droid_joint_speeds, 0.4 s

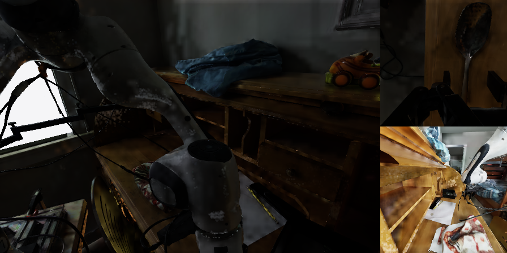R joints 39 44 -52 -130 61 150 8, 484 -198 31, 2 -13 -99, 92 40 -3, 47. Camera 369 -393 521, 28 88 -39, 94 -33 -7

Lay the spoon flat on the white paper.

[-0.06, 0.06, 0.07, 0.04, 0.06, 0.03, -0.05, 0.45]
